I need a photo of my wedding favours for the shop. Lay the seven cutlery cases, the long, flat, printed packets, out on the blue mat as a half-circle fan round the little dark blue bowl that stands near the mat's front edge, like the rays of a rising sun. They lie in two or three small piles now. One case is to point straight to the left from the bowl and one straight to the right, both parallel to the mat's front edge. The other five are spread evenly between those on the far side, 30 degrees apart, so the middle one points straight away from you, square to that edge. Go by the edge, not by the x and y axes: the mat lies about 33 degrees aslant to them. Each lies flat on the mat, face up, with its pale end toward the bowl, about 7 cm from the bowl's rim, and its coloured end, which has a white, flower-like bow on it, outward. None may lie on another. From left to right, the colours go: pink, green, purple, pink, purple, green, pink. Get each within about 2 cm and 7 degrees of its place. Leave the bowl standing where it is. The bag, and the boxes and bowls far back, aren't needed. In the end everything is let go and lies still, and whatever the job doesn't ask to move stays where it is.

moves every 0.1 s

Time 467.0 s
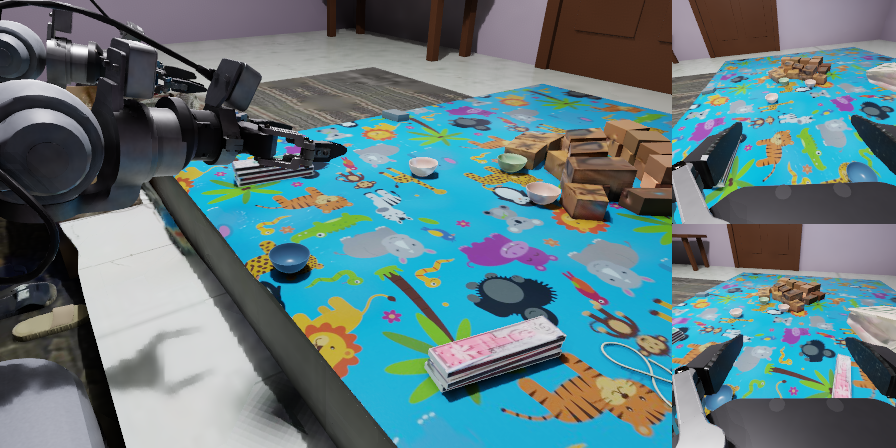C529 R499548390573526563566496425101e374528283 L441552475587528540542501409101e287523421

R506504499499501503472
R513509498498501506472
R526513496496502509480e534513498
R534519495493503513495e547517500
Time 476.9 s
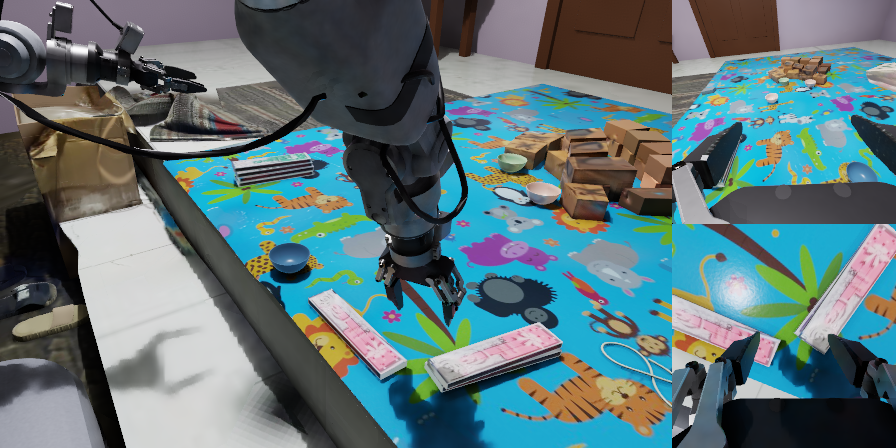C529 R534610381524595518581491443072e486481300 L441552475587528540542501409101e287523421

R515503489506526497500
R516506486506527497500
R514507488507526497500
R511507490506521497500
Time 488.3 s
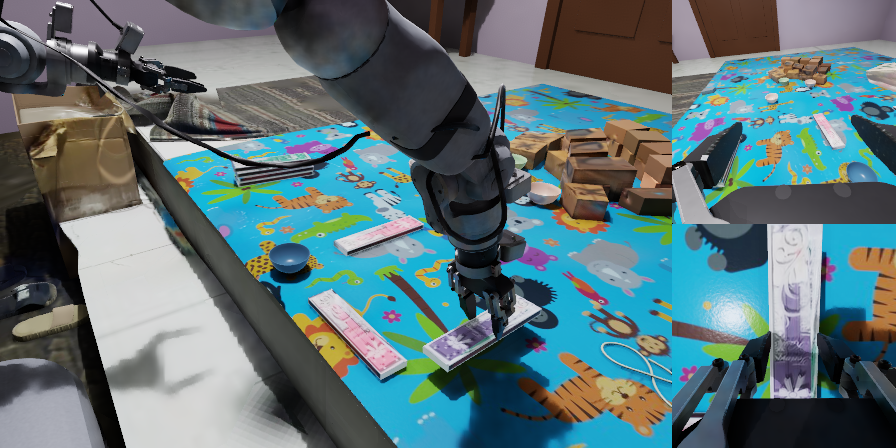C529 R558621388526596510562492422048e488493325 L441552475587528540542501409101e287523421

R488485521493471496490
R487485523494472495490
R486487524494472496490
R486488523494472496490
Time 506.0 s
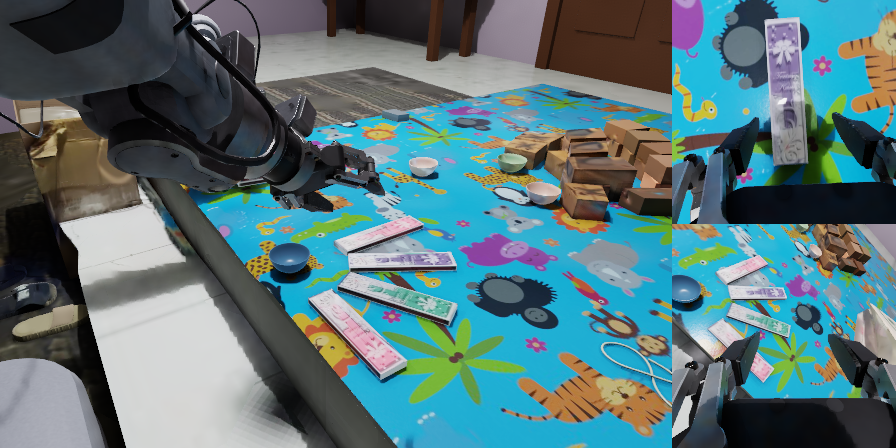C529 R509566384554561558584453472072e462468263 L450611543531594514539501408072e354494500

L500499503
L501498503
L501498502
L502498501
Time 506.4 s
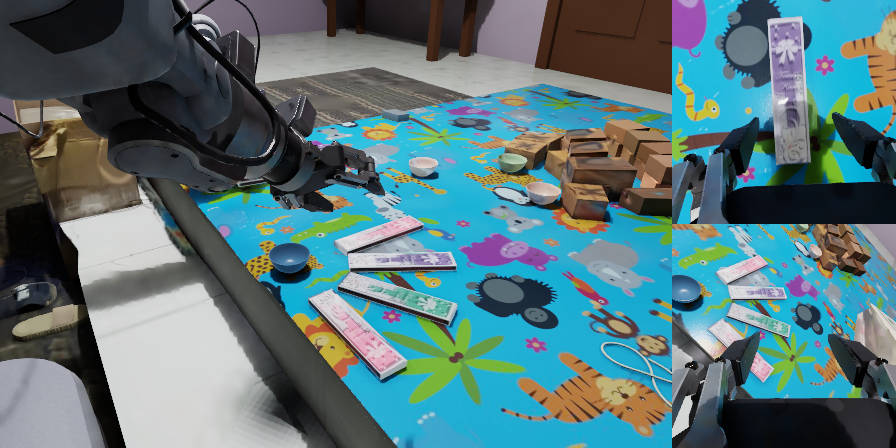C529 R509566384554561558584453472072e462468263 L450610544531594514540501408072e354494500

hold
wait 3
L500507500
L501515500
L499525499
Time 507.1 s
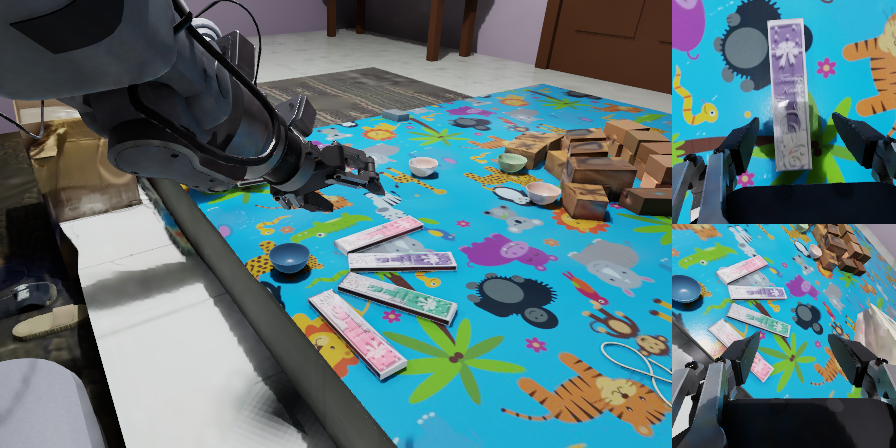C529 R509566384554561558584453472072e462468263 L451613544532594515540501408072e356495499

L497530499
L496526500e516506495
L496520501e514503497
L497511503
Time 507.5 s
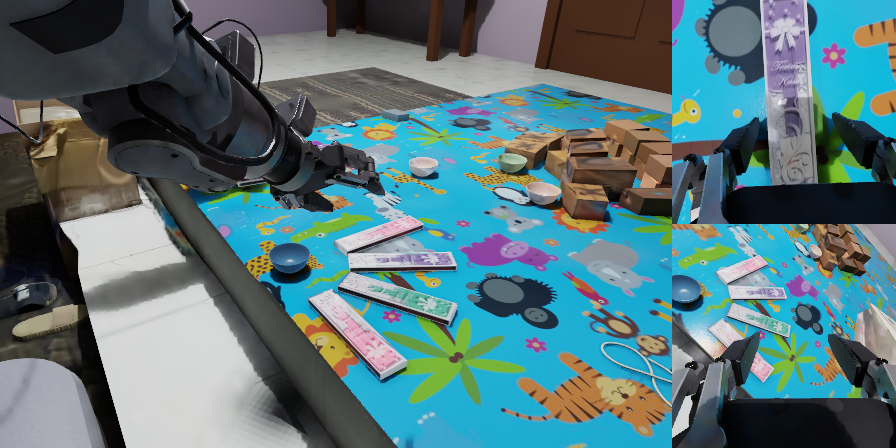C529 R509566384554561558584453472072e462468263 L451622544531594514540501408072e361498497

L498507501
L499504500499500500460
L498503498499500500460
L498502500500500501460
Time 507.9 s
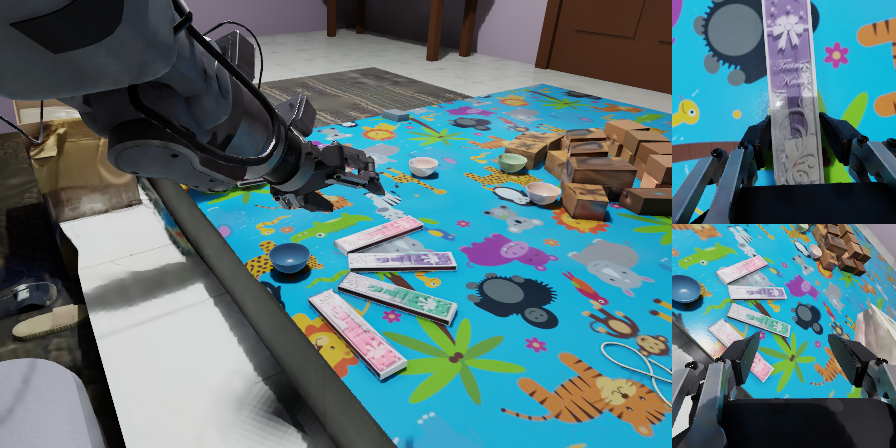C529 R509566384554561558584453472072e462468263 L451623544532594514540500408048e362499497

L498502499500500501460
L498502499500500500460
L498502499500500500460
L499497499
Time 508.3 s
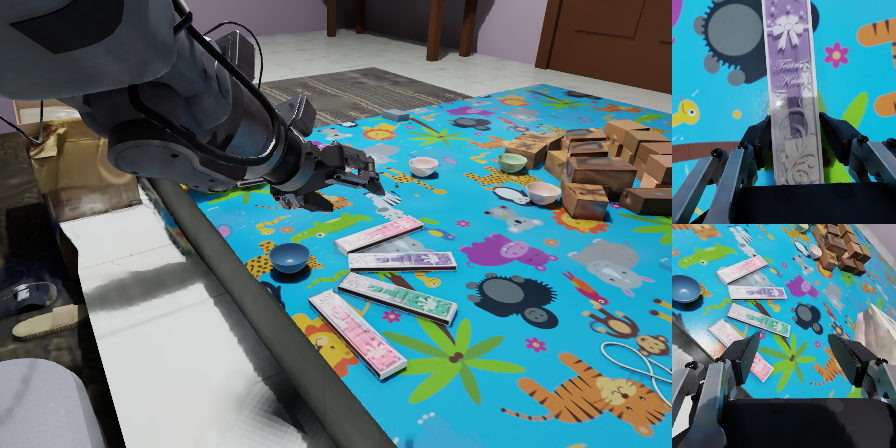C529 R509566384554561558584453472072e462468263 L451623544532594514540500408048e362498497

L499492498
L507483490499497500490
L517476482499494499490e495485507
L533475464498491497490e501491504
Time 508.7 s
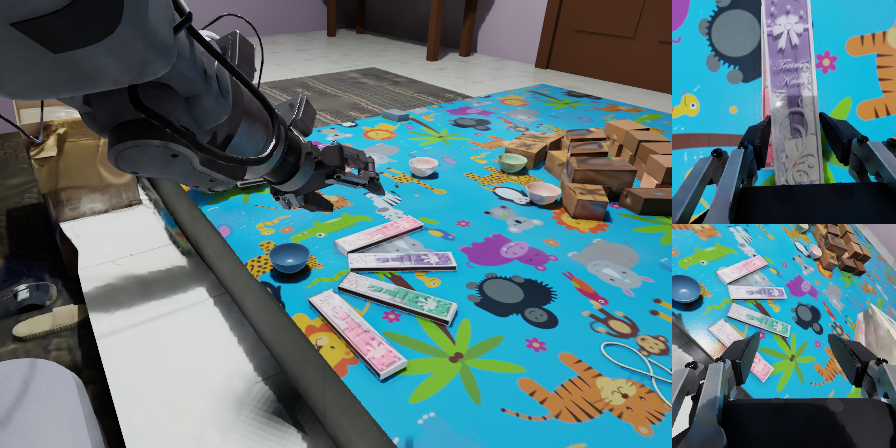C529 R509566384554561558584453472072e462468263 L453617540530594516547500412048e361496498

L538479453498489498490
L543485442497487498490
L546488439497487497490
L546495439497486497490
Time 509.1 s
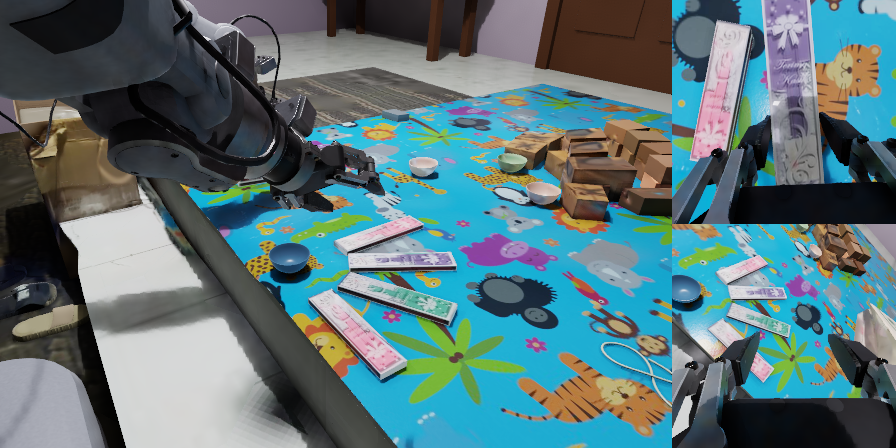C529 R509566384554561558584453472072e462468263 L469612520527594520565498424048e367500495

L544500442497485497490
L543507442497485497490
L541511444497485497490
L538515449497486497490
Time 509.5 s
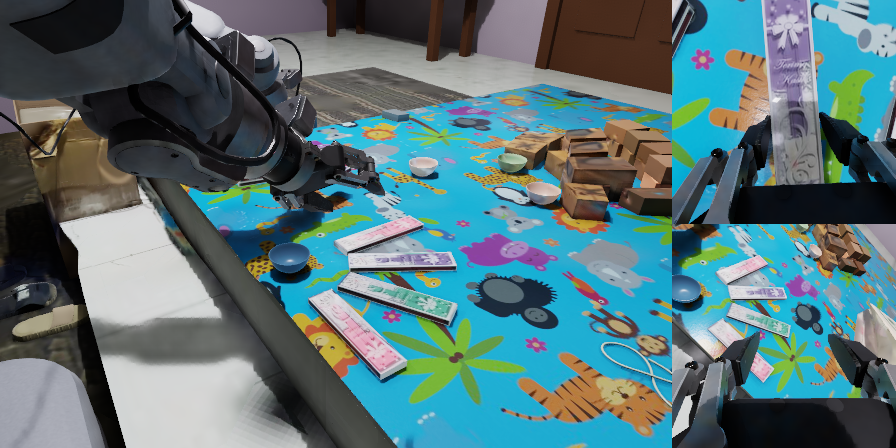C529 R509566384554561558584453472072e462468263 L487615498526594523580492440048e381509484

L536517453498486497490
L528516463499488498490
L522515469498490499490
L513511484499493499490
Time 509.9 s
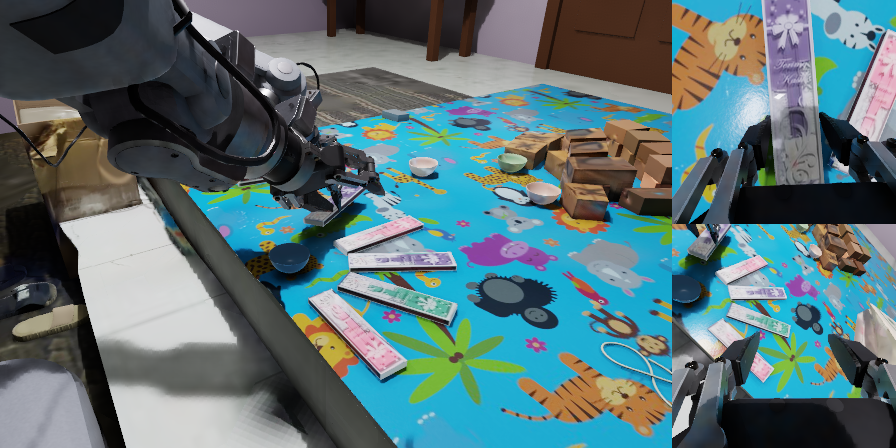C529 R509566384554561558584453472072e462468263 L498621483525593525588489453048e394515472

L508508491500495499490
L503504498
L502501499
L501499501
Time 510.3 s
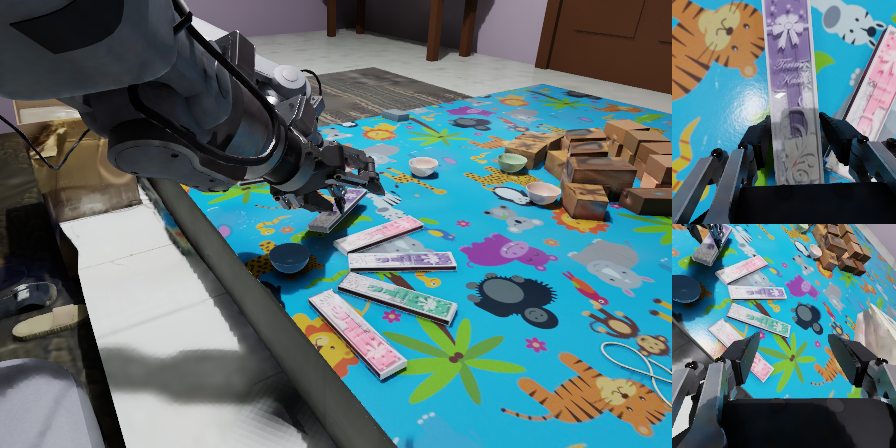C529 R509566384554561558584453472072e462468263 L499623481525593526589488456048e396517468

L501499501
L502499500
L502499500
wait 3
L501504502500501500490
L501508503
L499512504500501501490
L498515502
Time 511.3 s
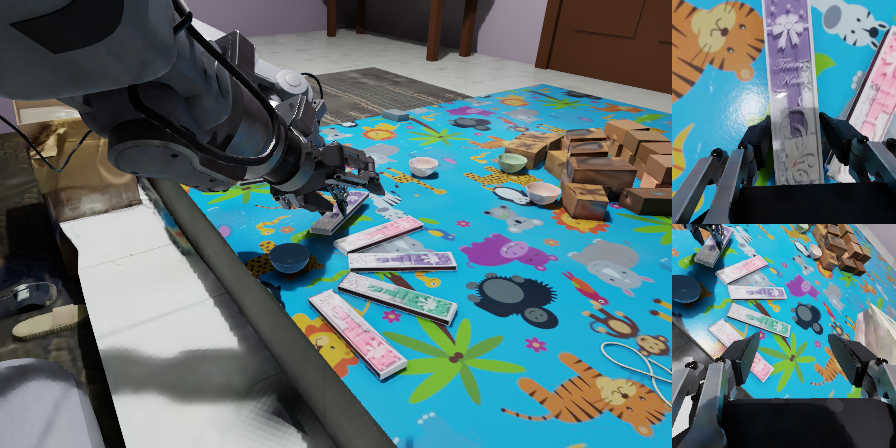C529 R509566384554561558584453472072e462468263 L500626482526593526589488455048e397517467

L497513501
L497510501
L498505500500501500515
L498502500500501500515
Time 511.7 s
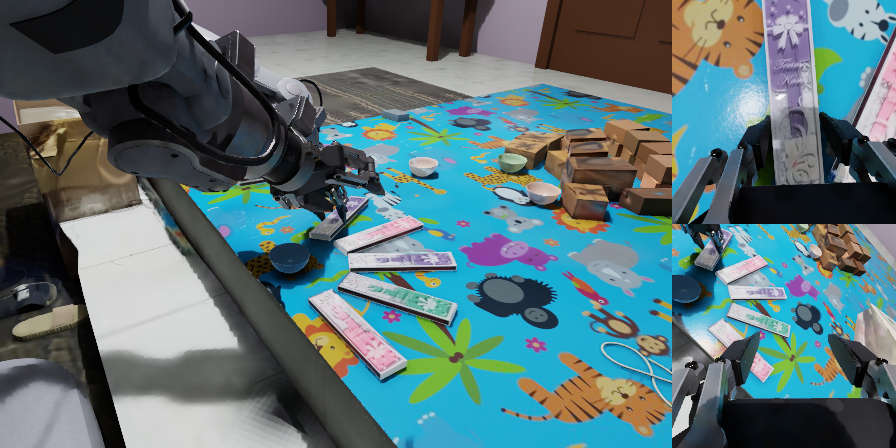C529 R509566384554561558584453472072e462468263 L500629482526593525588488455053e398518465

L498501500500501501513
L499501500500501501505
hold
hold
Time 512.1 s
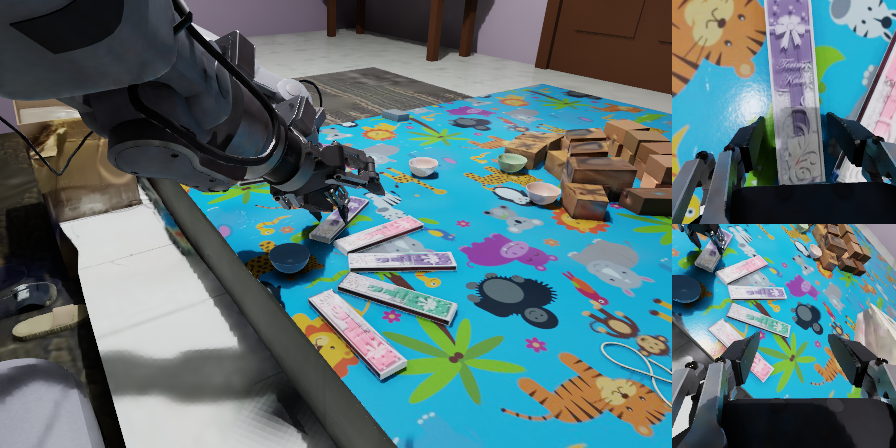C529 R509566384554561558584453472072e462468263 L500629482525593525588488454062e398518466

hold
L500495500
L499490500
L495480507500502500500
L491473514500504501500
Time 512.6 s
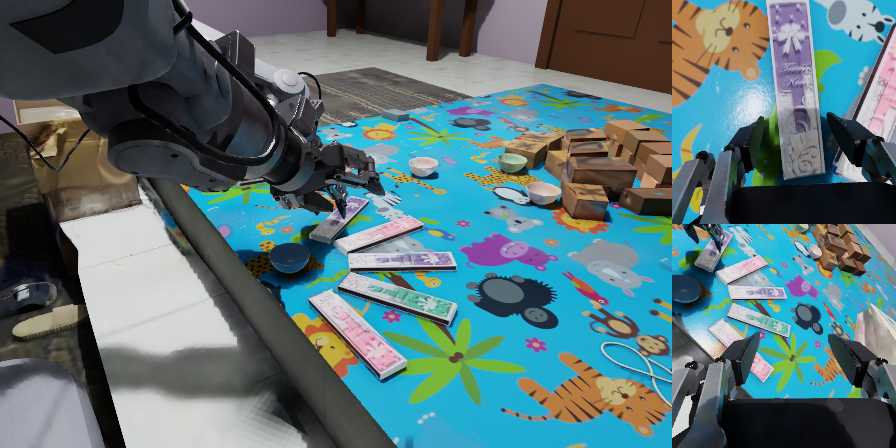C529 R509566384554561558584453472072e462468263 L498624484525594525587490452062e394516470

L480471530501508502510
L472473540501512502510
L464478550501514503507
L463480551501515504500
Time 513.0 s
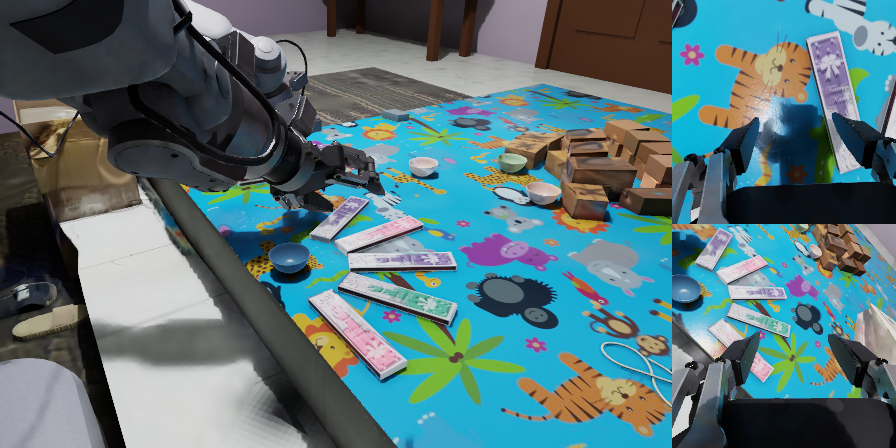C529 R509566384554561558584453472072e462468263 L485615500525595521578494437071e381508485

L463483552501516504500
L462487553501516503500
L460493555501515503500
L459498555501515504500
